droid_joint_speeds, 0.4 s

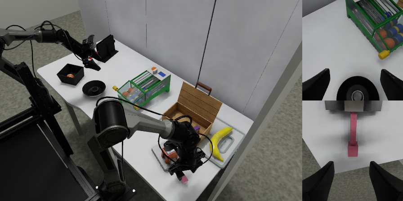R joints -31 86 -46 -10 50 -100, 209 -451 86, -3 -10 -99, 97 -26 0, 53. L joints -3 69 -43 -30 36 53, 293 212 191, 52 -38 -77, -59 -81 0, 80. Camera -122 -603 836, 48 49 -73, 72 -70 0

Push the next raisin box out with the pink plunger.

[-0.01, 0.18, 0.12, -0.03, -0.30, 0.04, 0.63, 0.00, 0.00, 0.00, 0.00, 0.00, 0.00, 0.20]
